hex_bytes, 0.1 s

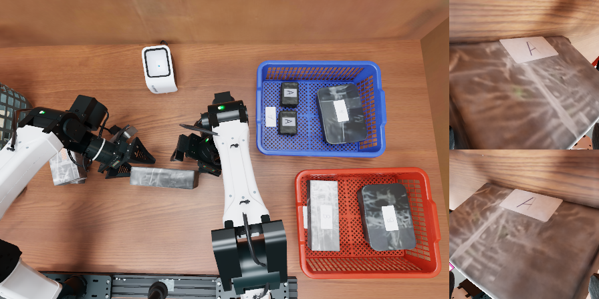R -124 602 41, -68 67 -32, 74 59 -33, 83. L -251 607 34, 67 66 -35, 75 -57 35, 86. Camera 699, -4 99 13, 100 4 0

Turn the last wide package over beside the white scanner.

7FF8457AB8038127D82757FA7BE7A480081F8301D4
